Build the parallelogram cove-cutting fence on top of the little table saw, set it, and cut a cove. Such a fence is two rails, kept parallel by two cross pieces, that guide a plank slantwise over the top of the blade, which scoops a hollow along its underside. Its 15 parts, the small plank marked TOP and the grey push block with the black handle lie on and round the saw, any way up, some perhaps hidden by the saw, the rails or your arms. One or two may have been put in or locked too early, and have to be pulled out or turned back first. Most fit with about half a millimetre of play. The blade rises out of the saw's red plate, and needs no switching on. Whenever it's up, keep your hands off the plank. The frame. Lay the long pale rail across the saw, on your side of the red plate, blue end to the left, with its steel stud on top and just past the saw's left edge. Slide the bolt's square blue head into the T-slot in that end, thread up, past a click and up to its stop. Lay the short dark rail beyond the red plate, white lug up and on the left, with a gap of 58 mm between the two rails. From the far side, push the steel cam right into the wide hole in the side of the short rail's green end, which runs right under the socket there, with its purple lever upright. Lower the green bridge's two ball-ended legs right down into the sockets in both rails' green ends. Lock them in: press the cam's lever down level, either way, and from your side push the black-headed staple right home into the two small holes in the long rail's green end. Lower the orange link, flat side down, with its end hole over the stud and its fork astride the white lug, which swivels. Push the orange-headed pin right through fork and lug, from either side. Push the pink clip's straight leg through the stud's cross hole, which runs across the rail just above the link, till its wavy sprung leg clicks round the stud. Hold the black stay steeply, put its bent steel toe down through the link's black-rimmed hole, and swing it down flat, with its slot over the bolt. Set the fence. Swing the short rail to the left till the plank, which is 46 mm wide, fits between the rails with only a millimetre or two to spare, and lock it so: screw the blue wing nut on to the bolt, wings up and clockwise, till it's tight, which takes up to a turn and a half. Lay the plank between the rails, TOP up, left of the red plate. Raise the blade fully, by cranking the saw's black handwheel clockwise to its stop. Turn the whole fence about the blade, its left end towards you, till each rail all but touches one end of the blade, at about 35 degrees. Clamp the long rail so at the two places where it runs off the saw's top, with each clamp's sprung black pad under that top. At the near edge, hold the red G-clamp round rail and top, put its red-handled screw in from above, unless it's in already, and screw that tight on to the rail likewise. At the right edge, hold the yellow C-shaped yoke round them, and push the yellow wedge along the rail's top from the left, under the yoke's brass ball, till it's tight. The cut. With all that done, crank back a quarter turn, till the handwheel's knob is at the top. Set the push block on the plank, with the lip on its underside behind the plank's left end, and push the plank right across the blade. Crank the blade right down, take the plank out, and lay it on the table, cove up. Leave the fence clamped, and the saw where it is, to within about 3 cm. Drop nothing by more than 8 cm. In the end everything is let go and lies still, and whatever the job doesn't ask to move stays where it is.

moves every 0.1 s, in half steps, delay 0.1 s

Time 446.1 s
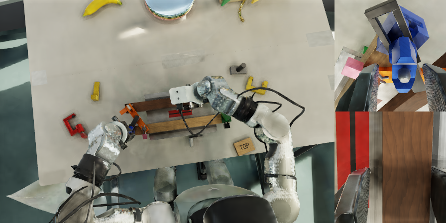C580 R516689294458590494483499599040e569640268 L474679269521597516437500578031e460614223

R504498504
hold
hold
hold
